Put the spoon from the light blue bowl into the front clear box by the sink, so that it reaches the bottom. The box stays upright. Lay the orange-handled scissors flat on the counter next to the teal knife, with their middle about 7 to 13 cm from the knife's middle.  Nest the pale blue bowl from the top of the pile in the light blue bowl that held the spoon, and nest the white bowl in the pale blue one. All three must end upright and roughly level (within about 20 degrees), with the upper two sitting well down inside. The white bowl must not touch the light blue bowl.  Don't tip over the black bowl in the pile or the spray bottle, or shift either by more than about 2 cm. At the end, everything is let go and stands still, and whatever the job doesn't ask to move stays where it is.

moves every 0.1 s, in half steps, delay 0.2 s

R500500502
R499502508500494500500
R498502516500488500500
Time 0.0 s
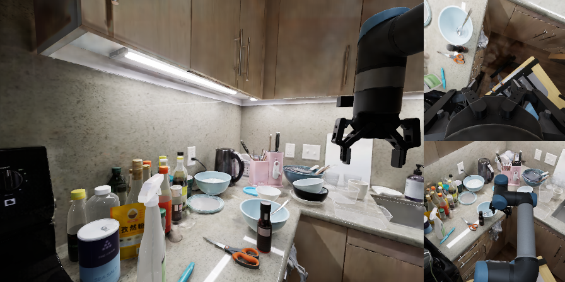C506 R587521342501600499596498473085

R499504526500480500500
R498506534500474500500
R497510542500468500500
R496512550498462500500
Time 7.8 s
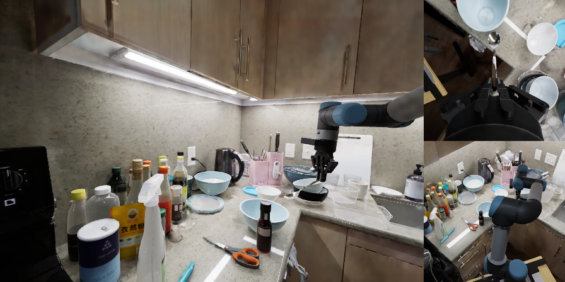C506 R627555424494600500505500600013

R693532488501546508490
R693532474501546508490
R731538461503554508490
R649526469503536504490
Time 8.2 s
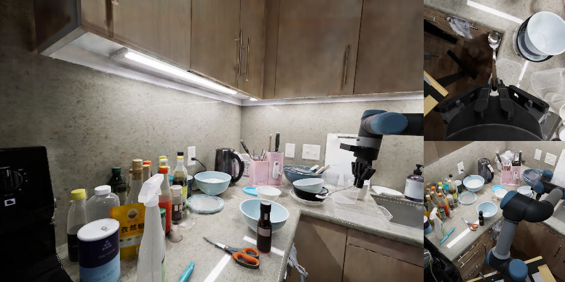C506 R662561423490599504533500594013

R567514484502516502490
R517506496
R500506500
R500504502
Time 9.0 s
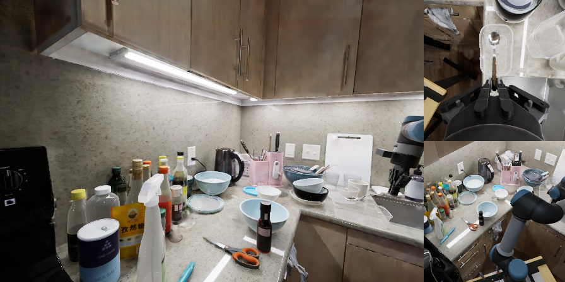C506 R688565418488599507552500586013

hold
R500510502
R501522506
R501530506
R499532506500502500490
R499532504
R498532504
R498532502
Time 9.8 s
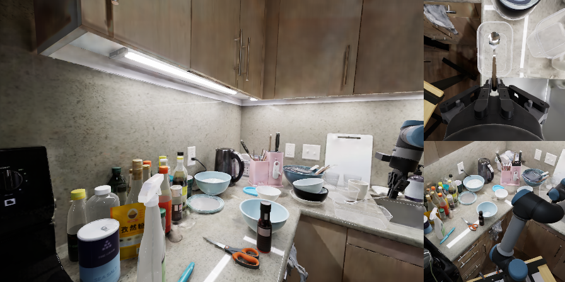C506 R688570419488599508552500585013

R498532500
R498534500
R498534498
R498534498
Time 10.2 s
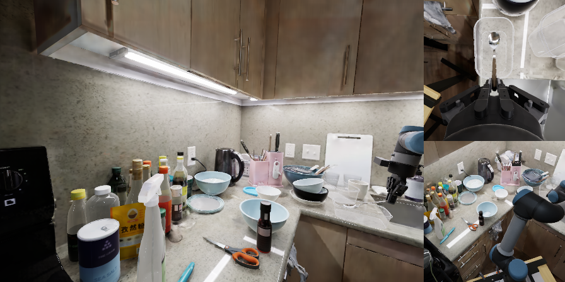C506 R688575420488599508553500585013

R498532498
R498526498
R498522498
R498514498500500500522
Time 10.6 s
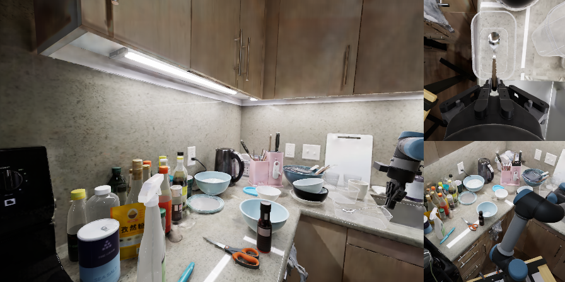C506 R688581420488599508553500585013

R498508498500500500522
R498502498500500500522
R498502498498500500512
hold
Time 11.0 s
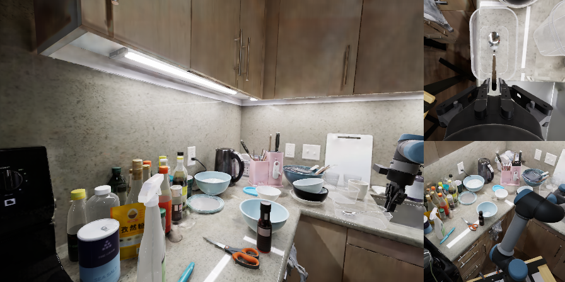C506 R688582420488599508553499585029

hold
hold
hold
hold
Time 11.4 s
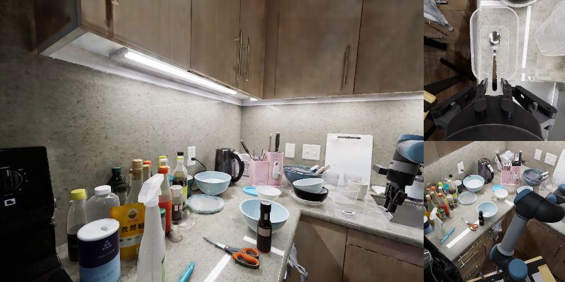C506 R688582420489599507553500585035

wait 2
R500478502
R498456502
R491432509
R486422514
R490444515
R497472508
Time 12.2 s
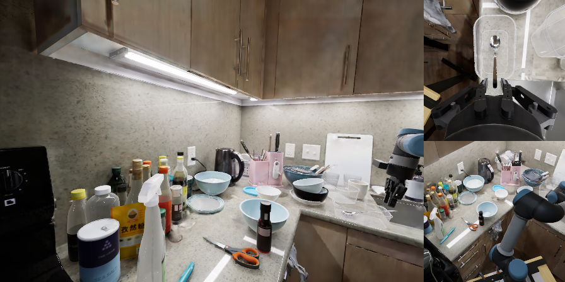C506 R687575420488599506553501585035

R500496502
R500496502
R502496502
R502496502
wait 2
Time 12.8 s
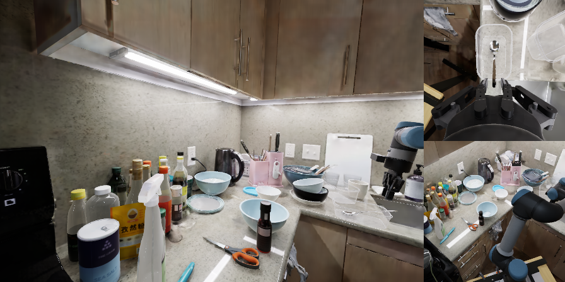C506 R686570422488599507553500585035

hold
R495496509500494500500
R477488539501476496500
R450478578501452490500
R417472612502428484500
R391468629500412482500
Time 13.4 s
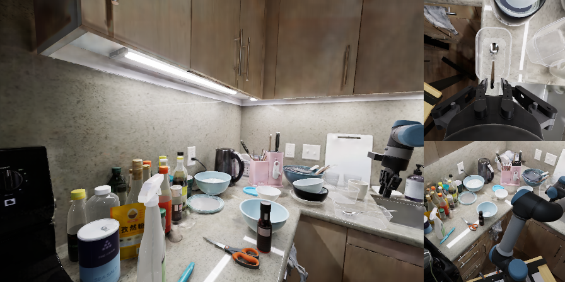C506 R683568426490599506545499589035

R368466634500406482500
R357466627498406484500
R359472609498416484500
R381480582498432488500
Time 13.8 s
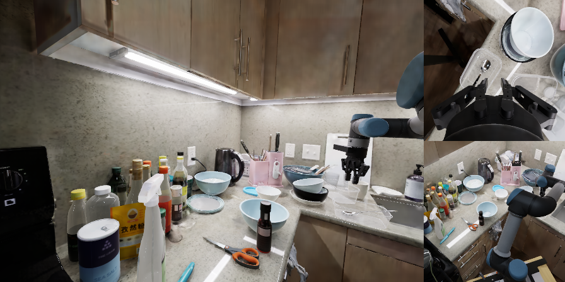C506 R663561449498600504493496600035

R419490548499456492500
R463500520498478498500
R491506505498494498500
R500508500
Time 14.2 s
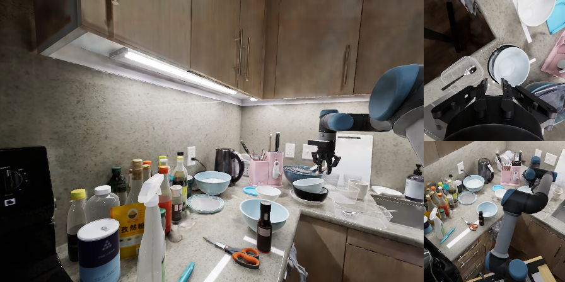C506 R644556463504600504455498589035

R500508500
R500508500
R500508500
R500506500
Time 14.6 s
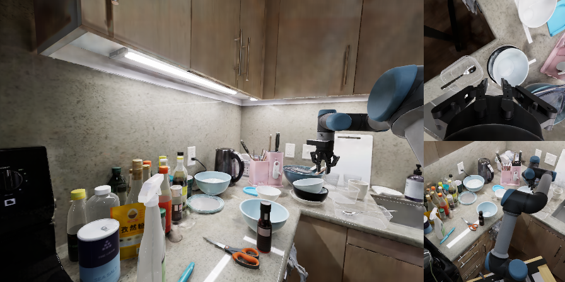C506 R644556463505600504455499589035

R500504500
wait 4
R496510498504500501500
R493520493508498499500
R489526491510498497500
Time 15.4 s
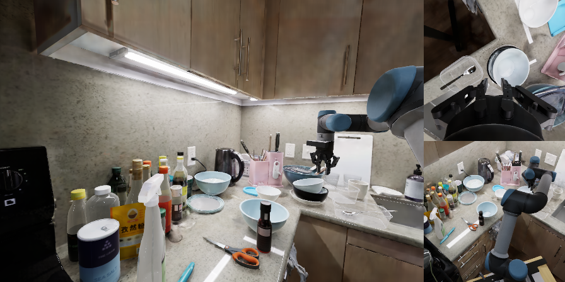C506 R644558463505600504455499589035

R489522491510498497500
R489520493510500497500
R491518491510500497500
R491520493508500497500
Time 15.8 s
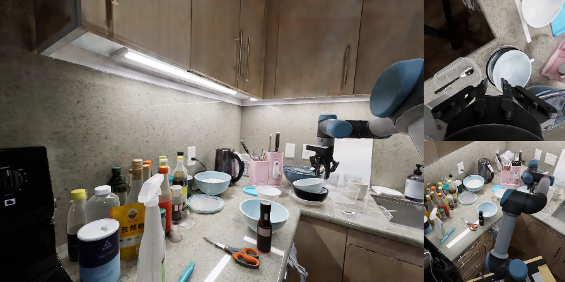C506 R642563461506599509454495589035

R493520495508500497500
R496522499
R498520500
R500520502502500500496
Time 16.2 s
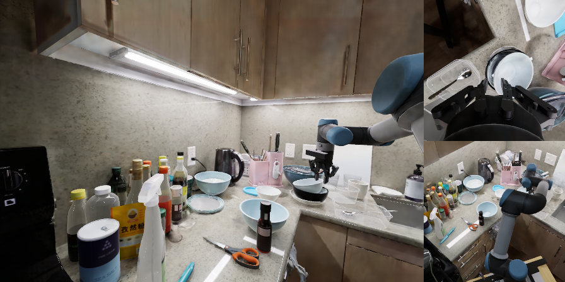C506 R641568460507599515453491588035

R502524502
R502522502
R502518502
R502510500500502500470
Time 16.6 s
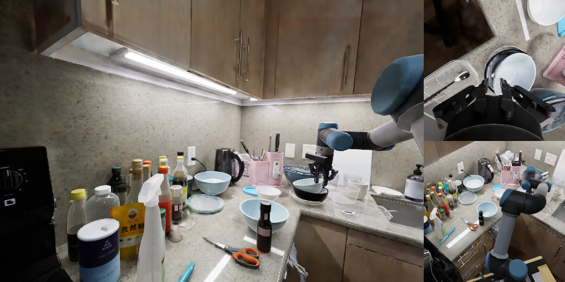C506 R641572461507599515453490588030

R502504500500502500470
R500502498500502500472
R500502498500500500487
R500500500500500500494
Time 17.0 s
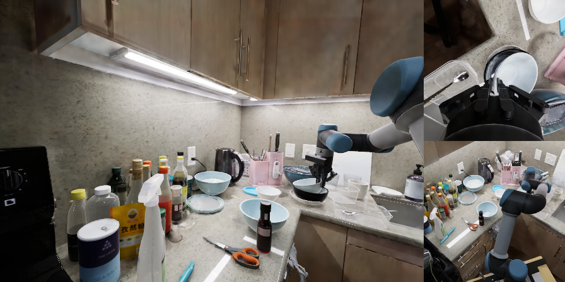C506 R641573461507599515454490588009

R500500500500500500494
R500500498500500500494
hold
hold
hold
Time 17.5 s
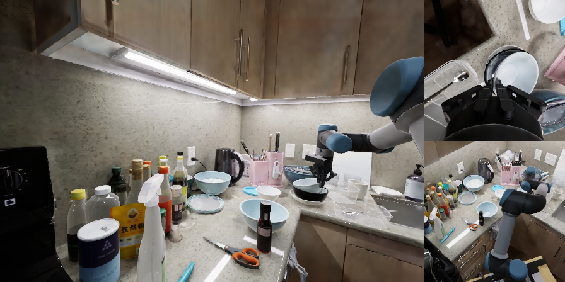C506 R641574461507599516453490588006

hold
R500488500
R500474500
R498452498
R499434496
R488414482
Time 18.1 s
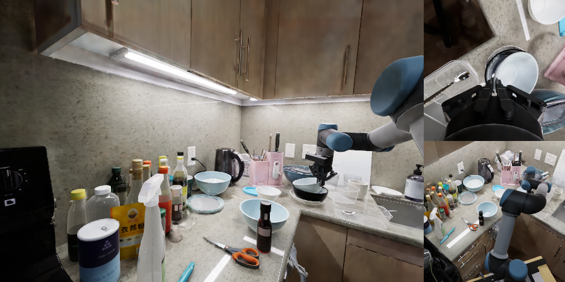C506 R641572461507599515453490588006

R479404471
R483432478
R493466491
R500492502
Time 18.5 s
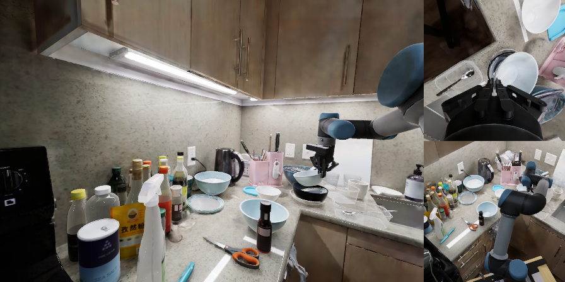C506 R638557456507599515453490588006

R500494502
R500494502
R500494502
R500494502
R500496502
R500496500
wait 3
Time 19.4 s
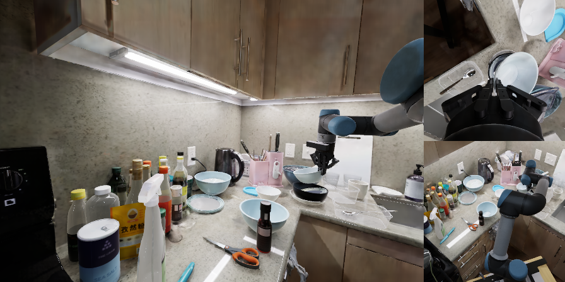C506 R638556456507599515453490588006

hold
R477500491498496502494
R414500465498480504494
R333502420497460510494
R266504371496442514494
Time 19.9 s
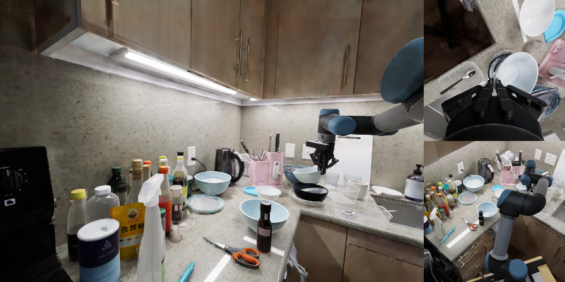C506 R634556455506599515451490586006

R239508330494432517494
R330506382496454512494
R344510367496454512494
R351514354496454512494
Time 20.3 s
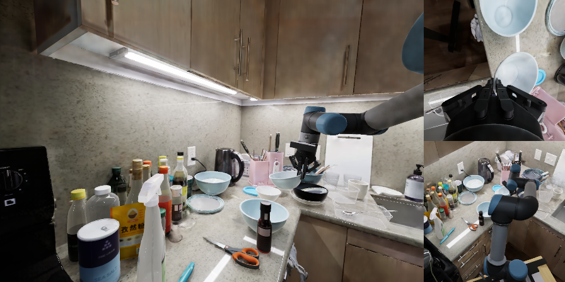C506 R597557433494599512427487567006

R328520319496446512494
R395514378499464508494
R455508444499482504494
R490502487500494502494
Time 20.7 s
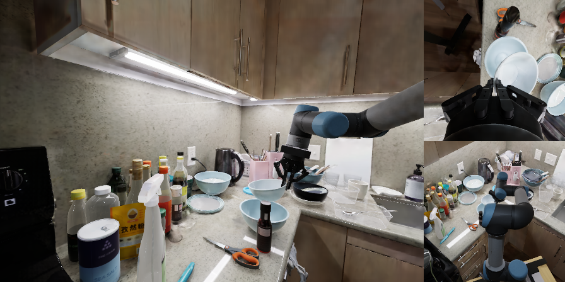C506 R568559404484598507411482542006

hold
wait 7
R500514498
R498526498
R498534498
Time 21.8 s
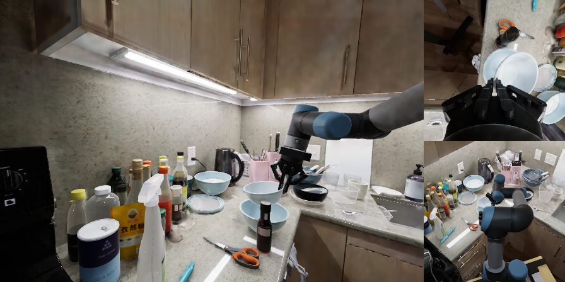C506 R566560402483598507410482540006

R498534500
R500534498502498500494
R500534498
R498534498
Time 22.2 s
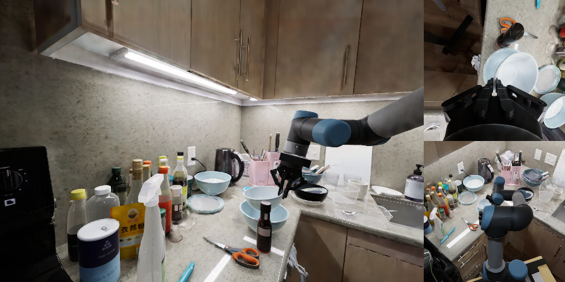C506 R566565402483598507410481539006

R498534500
R500534500
R500534500
R500534502
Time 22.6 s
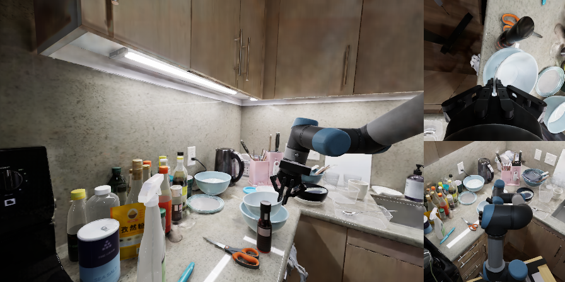C506 R566571402483598507410481538006

R500534502
R500532500
R500532500
R500526500
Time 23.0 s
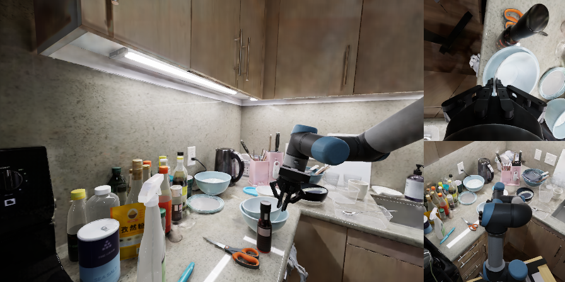C506 R566578402483598507410481538006

R500522500
R500512500500500500514
R500506500500500500507
R500502500500500500507
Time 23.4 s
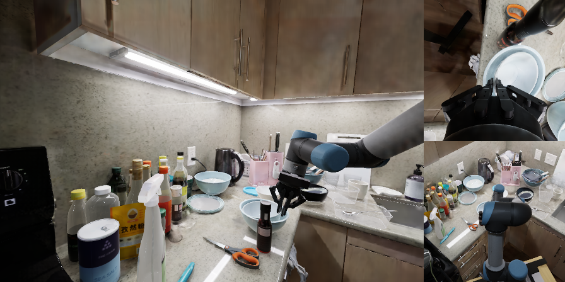C506 R566581402483598507410481538006

R500500502
hold
hold
hold
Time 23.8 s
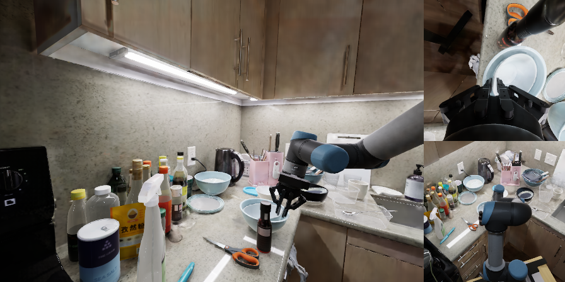C506 R566582402483598507410481538013

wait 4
R502482500
R506464499
R505424509500500500522
R502398518500500500522
R500420518502500500520
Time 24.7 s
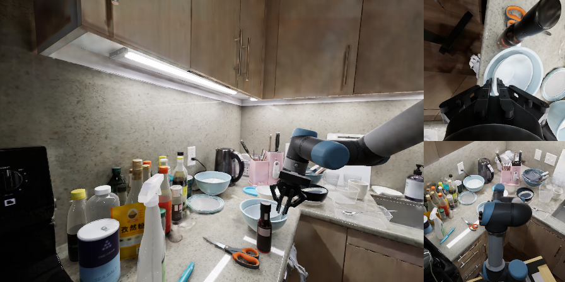C506 R567577402483598507410481539015

R499464508502500500508
R500496500
R500496500
R500496500
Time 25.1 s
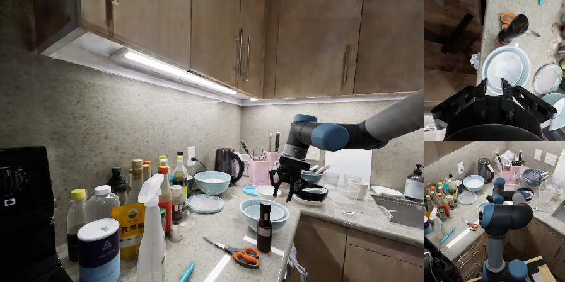C506 R567567404483598507410481539035

R500496500
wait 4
R510504534501510504500
R540514614511532511500
R583532706519560523500
R625546756524574529500
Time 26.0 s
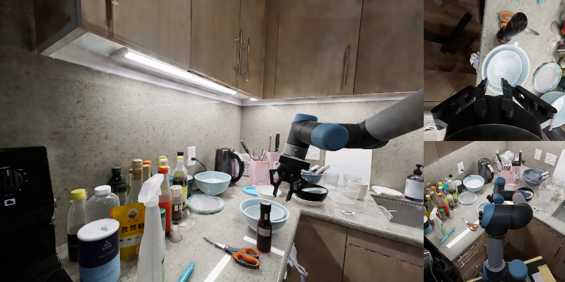C506 R569567411481598510413478544035

R639552737523572529500
R610542663515550522500
R557524576507524511500
R516510520501506504500
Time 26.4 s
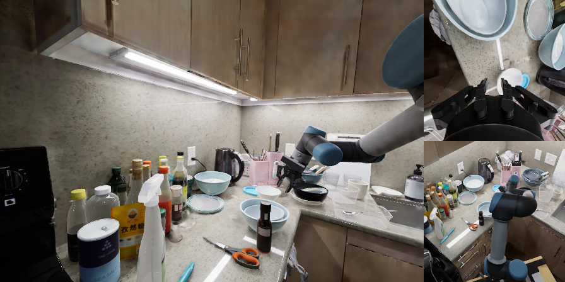C506 R588574448474591532440459569035

R500504502
R500504502
R500506500
R500506500
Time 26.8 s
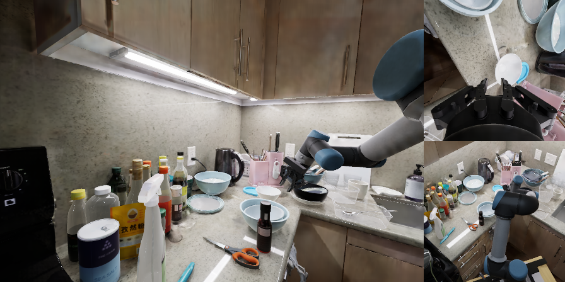C506 R593575454473590535446456571035

R500504500
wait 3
R494510501
R487518504
R481526506
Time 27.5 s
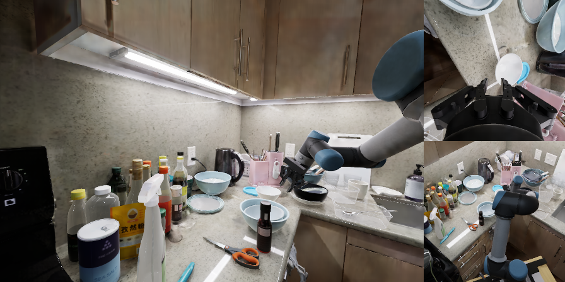C506 R593576455473590535446456572035

R479524507
R481524508
R483524510
R487526510
